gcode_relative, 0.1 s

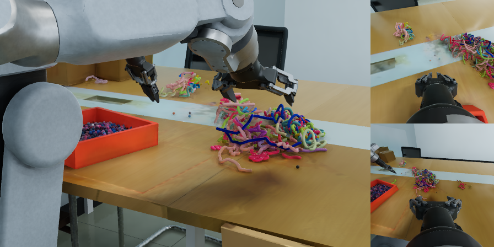R 295 -353 173, 78 18 -61, 25 -97 3, 102. L 552 137 63, 46 -8 -88, -17 -99 0, 19. Camera -579 -872 416, 75 60 -27, 62 -78 -1

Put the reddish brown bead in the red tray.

T2 G91 G1 X22.1 Y-0.2 Z-8.0 A-0.2 B-0.8 C0.6 S20.1
